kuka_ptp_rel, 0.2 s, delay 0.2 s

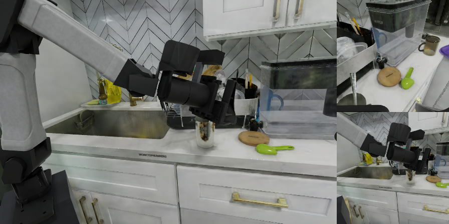R joints -33 101 61 18 -24 -7, 452 -217 378, 93 -12 -33, -14 -99 -3, 74. Camera 99 -477 543, 54 78 -32, 80 -59 -8

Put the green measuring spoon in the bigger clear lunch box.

PTP_REL {A1 -1.17, A2 7.21, A3 9.63, A4 -8.28, A5 -3.50, A6 -5.48}
GRIP(73.6)
